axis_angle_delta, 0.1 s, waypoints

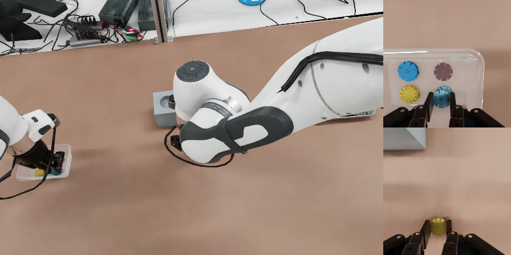R 443 -60 27, -3 3 -100, 2 -100 -3, 28. L 441 376 26, 0 0 -100, -7 -100 0, 27. Camera 57 -42 799, 52 -2 -85, -11 -99 -4

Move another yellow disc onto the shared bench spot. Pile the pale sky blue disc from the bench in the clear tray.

right position: 0.7 0.6 -0.5; rotation: -0.17 -0.92 -0.35 1.7; gripper: 2.8
left position: 0.5 -0.2 0.1; rotation: 0.06 0.02 -1.00 0.8; gripper: 0.9
